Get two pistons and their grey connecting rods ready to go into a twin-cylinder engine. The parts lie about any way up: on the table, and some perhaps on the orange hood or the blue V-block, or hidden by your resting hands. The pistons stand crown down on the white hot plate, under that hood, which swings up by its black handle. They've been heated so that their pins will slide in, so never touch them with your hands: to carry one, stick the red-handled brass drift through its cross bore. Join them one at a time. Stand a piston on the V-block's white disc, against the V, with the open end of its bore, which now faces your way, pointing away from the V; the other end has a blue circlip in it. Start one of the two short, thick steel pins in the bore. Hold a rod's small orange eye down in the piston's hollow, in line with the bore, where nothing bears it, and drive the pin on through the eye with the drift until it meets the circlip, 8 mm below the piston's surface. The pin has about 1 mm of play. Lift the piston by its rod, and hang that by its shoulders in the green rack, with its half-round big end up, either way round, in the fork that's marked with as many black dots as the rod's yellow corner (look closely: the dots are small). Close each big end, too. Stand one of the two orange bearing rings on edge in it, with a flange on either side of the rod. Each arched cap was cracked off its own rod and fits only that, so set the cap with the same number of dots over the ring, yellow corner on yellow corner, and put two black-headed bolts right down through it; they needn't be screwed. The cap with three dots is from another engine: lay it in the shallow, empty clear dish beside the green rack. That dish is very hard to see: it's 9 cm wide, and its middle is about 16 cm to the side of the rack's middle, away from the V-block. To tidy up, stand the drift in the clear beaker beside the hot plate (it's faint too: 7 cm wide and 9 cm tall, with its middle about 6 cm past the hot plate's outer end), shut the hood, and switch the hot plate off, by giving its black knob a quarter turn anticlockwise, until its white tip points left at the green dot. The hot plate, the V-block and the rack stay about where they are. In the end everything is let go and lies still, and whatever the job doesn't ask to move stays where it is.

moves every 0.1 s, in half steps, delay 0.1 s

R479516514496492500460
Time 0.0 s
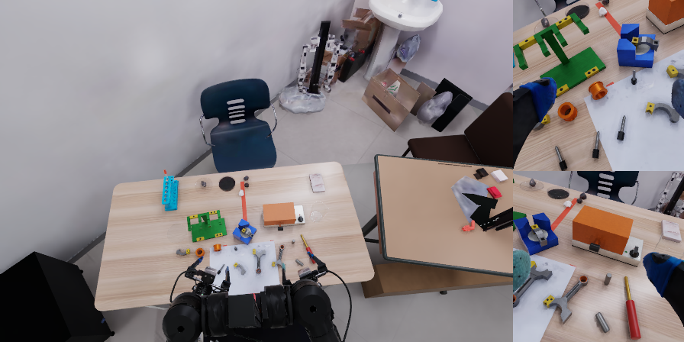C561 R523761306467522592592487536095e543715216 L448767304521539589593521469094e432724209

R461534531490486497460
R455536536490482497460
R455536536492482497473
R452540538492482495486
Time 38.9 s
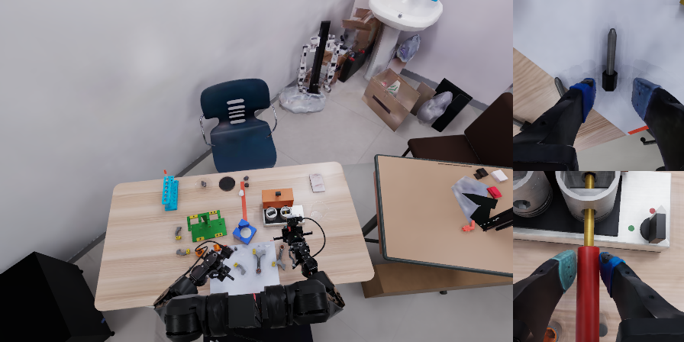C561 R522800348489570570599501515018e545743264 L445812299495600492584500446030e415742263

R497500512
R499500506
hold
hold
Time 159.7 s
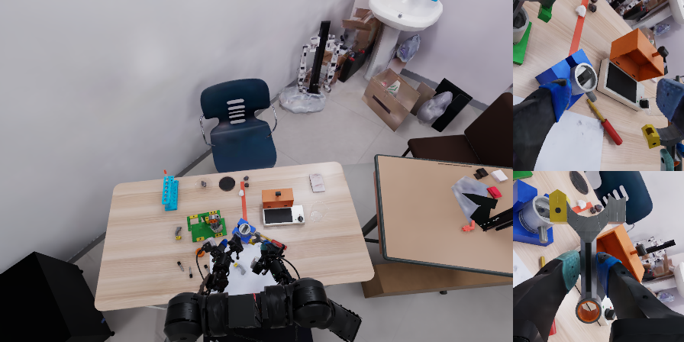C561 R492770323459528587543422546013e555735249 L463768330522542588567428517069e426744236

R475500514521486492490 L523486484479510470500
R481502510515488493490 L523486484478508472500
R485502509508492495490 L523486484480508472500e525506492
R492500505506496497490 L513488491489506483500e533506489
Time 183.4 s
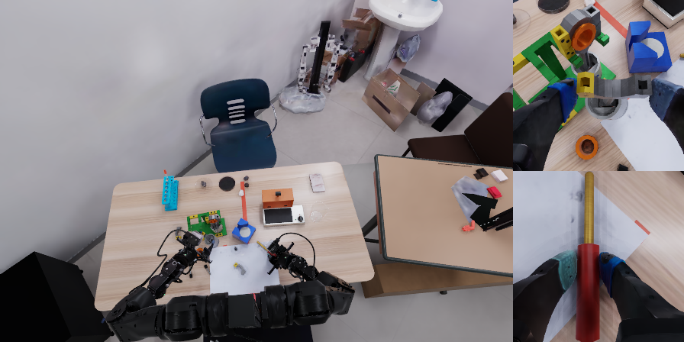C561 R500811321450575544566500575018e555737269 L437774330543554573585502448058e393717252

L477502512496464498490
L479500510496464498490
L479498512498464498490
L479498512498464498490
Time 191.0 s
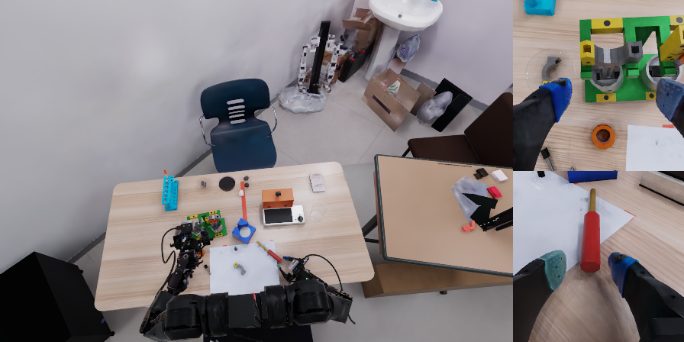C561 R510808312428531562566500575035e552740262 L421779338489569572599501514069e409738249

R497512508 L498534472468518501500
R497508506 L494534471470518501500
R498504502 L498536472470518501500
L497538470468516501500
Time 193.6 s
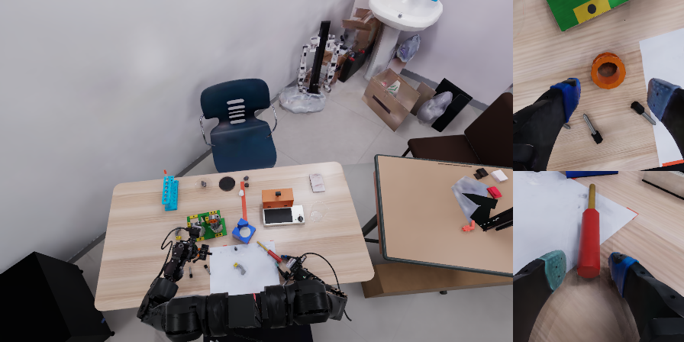C561 R509810314429532562566500575035e549741264 L423801322506597524598499481054e407736259

L497520508
L499520506
L498516504
L497508506
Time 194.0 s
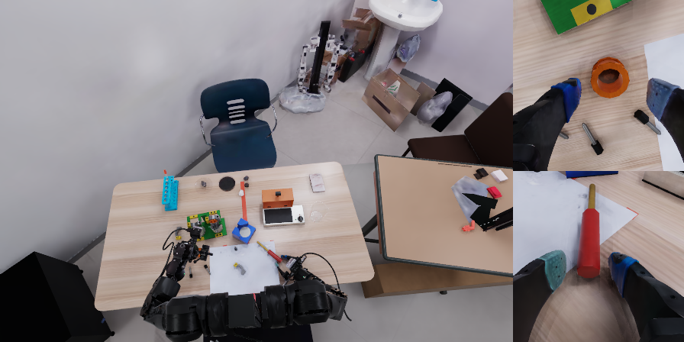C561 R509810314429532562566500575035e549741264 L423805323506597524598499481054e408737260

L497510506
L497512506
L500514504
L498510504
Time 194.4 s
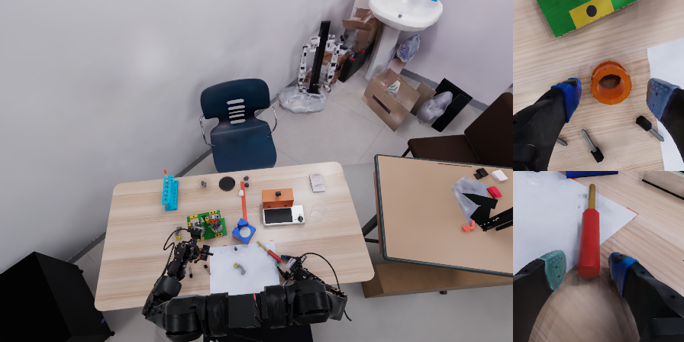C561 R509810314429532562566500575035e549741264 L423807323506597524598499481054e409738261

L498504504
L498500504
L500500504
hold
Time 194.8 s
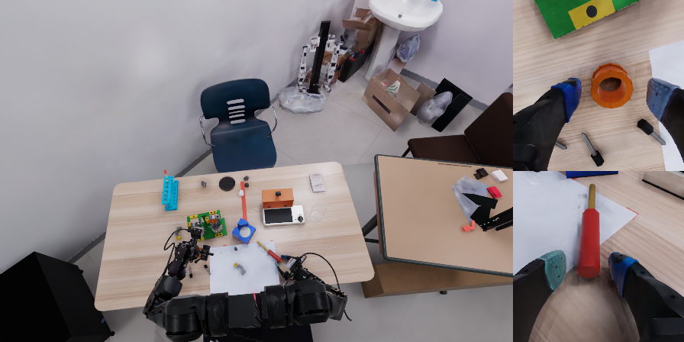C561 R509810314429532562566500575035e549741264 L423808323506597524598499481054e410738261

hold
hold
hold
R500500498500500500465 L500500500500500500460
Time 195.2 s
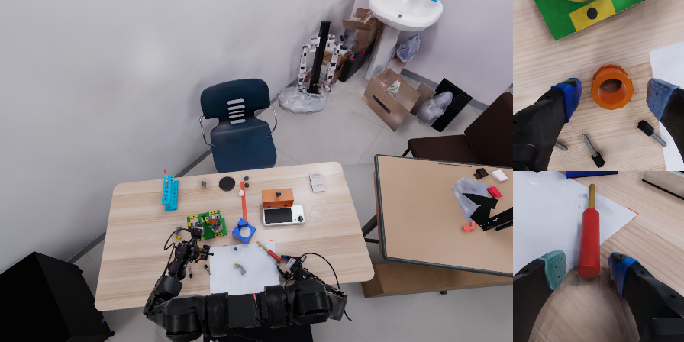C561 R509810314429532562566500575035e549741264 L423808324506597525598499481054e410738261

R500500500500500500465 L500500500500500500460
R500500500500500500480 L500500500500500500461
R500500500500500500483 L500500500500500500464
R500500500500500500483 L500500500500500500464
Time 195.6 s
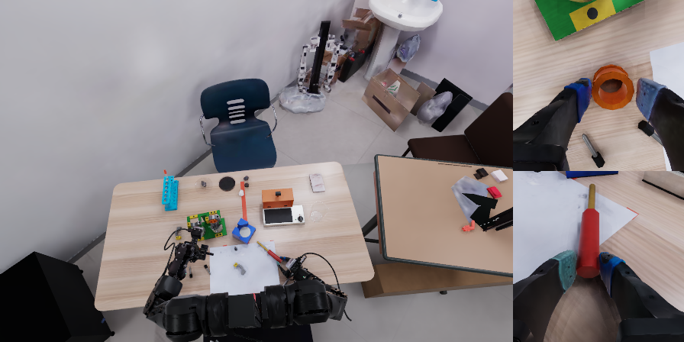C561 R509810314429532562566500575018e550741264 L423808324506597525598499481037e409738261

R500500500500500500483 L500500500500500500464
R504466502 L498466498
R508432505500502496490 L498430496500498500490
R517430516497504492490 L497416506510496501490
R516446522489502489490 L499420510518496502490
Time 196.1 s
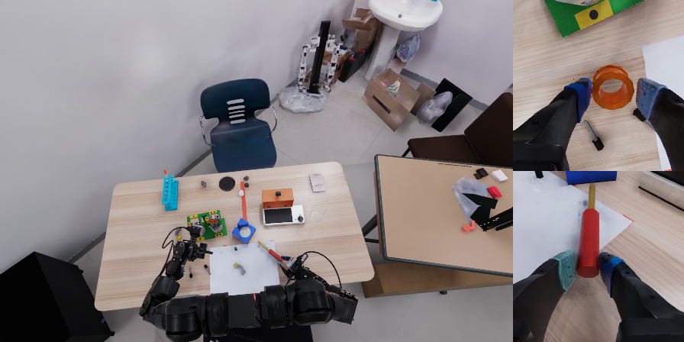C561 R510804314430537561566500575018e557736261 L423800324505596526598500482037e407736260

R520456526487502485490 L501426506520498500490
R514468519495502490490 L500454502512500499490
R513470517495504492490 L500454504514498501490
R519472518489506485490 L499438508520496502490
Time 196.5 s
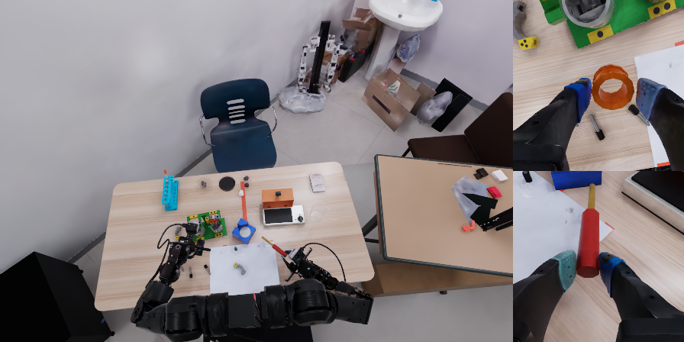C561 R514797317435548559567500574018e565727261 L423787326504593537599503484037e403733256

R526462526492506481490 L497424512524498502490
R512470519497502492490 L499452508514500499490
R512472519497508490490 L499454508516498499490
R522470524492516481490 L499438512526494502490
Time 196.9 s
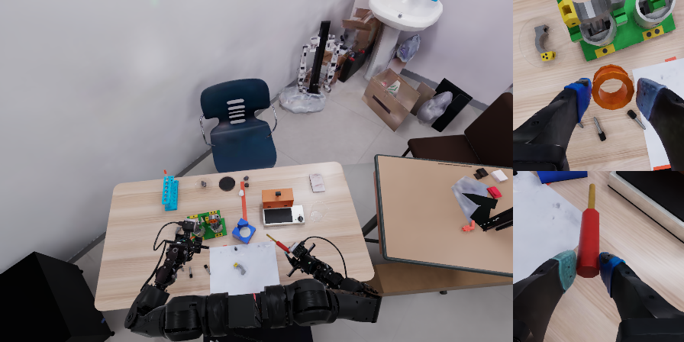C561 R518793320443559557569498572018e569721262 L422776328502587549599505486037e401730253

R518468522495512486490 L499444512524496504490
R512470519499516486490 L499458510524498502490
R520470520500526480490 L497458516530496503490e506504472
R516464522502528480490 L495468516534494505490e515512467
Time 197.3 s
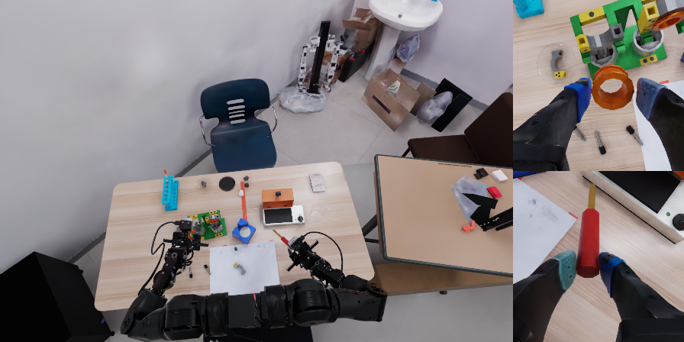C561 R522788323459568561577491563018e571717263 L422766332499576564599509491037e400729249

R512464523502528480490 L499484516536494501490
R512466521502530480490 L501500512534494501490
R514464523504530480490 L499504514534492501490
R518460522497528484490 L497510512532492501490
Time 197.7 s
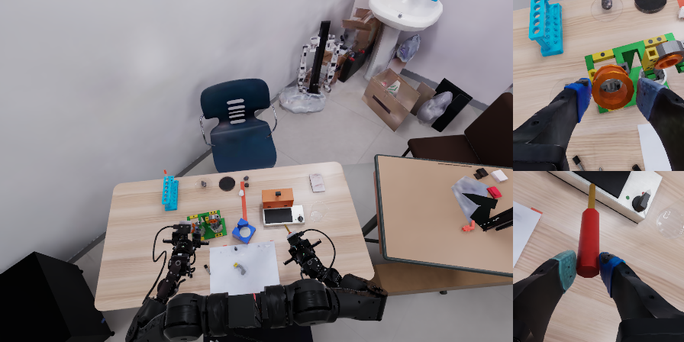C561 R527783326486574566586476544018e571717263 L421761337494555583599513498037e404732243

R524458520493528485490e490520501 L497514512532494501490
R532454519489526487490e494514501 L497516514532494503490
R539450517487526493490 L497518516532494503490
R549448516480524494490 L499522516532494501490
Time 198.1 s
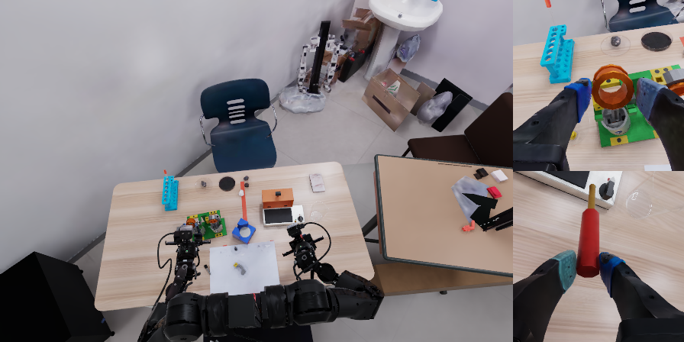C561 R533777328507580559591470530018e569720265 L421762341489531595599514507037e411737241

R556444521478522496490 L497524516532492501490
R538458521488512499490e501494508 L497516512518494502490
R540462528488510503490e501498508 L497518512516496501490
R550464526477512508490 L495512516528496502490
